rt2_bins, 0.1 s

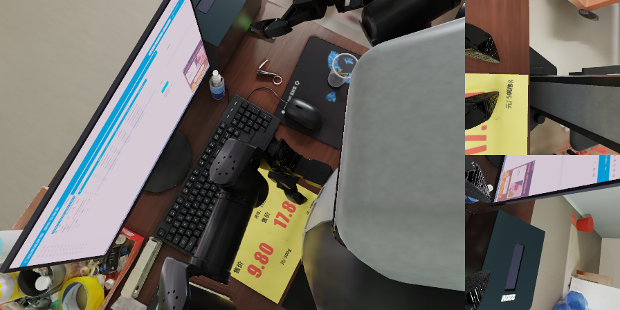R 380 -331 252, 79 22 -57, 26 -96 0, 92. L 57 -72 23, -62 1 -79, 3 100 0, 43. Camera 201 90 889, 9 -17 -98, -88 -48 0

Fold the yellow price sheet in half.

0 128 128 128 128 128 128 0 137 127 129 128 128 128 127
